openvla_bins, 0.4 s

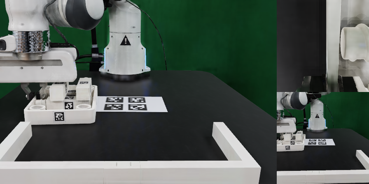R -250 7 689, -1 96 28, 99 -2 11, 6. Camera 239, 2 -96 -28

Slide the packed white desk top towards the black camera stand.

128 128 128 128 128 128 0
